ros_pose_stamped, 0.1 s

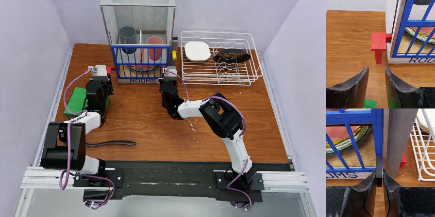R 481 20 87, 100 3 -9, 3 -100 0, 8. L 418 304 134, 98 3 -17, 3 -100 0, 26. Camera -168 68 934, 49 -3 -87, 1 -100 5
right_pose: {position: {x: 0.4811, y: 0.0203, z: 0.0873}, orientation: {x: -0.738, y: -0.011, z: -0.674, w: 0.011}}
right_gripper: {position: 0.0081}
left_pose: {position: {x: 0.4176, y: 0.3039, z: 0.1343}, orientation: {x: -0.766, y: -0.011, z: -0.643, w: 0.012}}
left_gripper: {position: 0.0259}

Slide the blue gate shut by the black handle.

right_pose: {position: {x: 0.4810, y: 0.0215, z: 0.0901}, orientation: {x: -0.755, y: -0.010, z: -0.656, w: 0.010}}
right_gripper: {position: 0.0000}
left_pose: {position: {x: 0.4175, y: 0.3039, z: 0.1343}, orientation: {x: -0.766, y: -0.011, z: -0.642, w: 0.012}}
left_gripper: {position: 0.0262}
